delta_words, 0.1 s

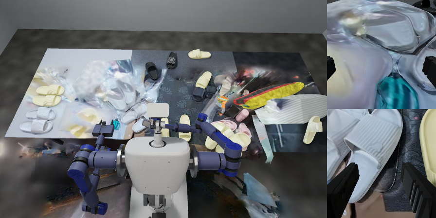R -95 1276 558, -13 82 55, 90 33 -28, 38. L -460 1270 569, 0 35 94, 100 2 0, 82. Camera 1412, 1 88 48, 100 -1 0

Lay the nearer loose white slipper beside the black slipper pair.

R left 23 down 2 away 13 tipaway 2 cw 17 tipleft 14 close 1 L tipaway 0
